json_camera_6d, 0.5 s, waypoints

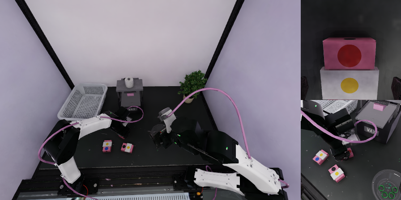R 33 116 544, -60 -13 79, 76 -41 50, 91. L -186 221 875, 8 51 86, 87 39 -31, 81. Camera 847, 2 -65 -76
{"right": {"position": [0.033, 0.116, 0.544], "rotation": [-0.259, -0.901, -0.347, 0.761, -0.412, 0.502], "gripper": 0.091}, "left": {"position": [-0.186, 0.221, 0.875], "rotation": [0.491, -0.767, 0.412, 0.867, 0.389, -0.310], "gripper": 0.081}}

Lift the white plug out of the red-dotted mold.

{"right": {"position": [0.033, 0.116, 0.544], "rotation": [-0.258, -0.901, -0.348, 0.761, -0.412, 0.502], "gripper": 0.091}, "left": {"position": [-0.188, 0.227, 0.878], "rotation": [0.493, -0.761, 0.422, 0.867, 0.391, -0.308], "gripper": 0.080}}
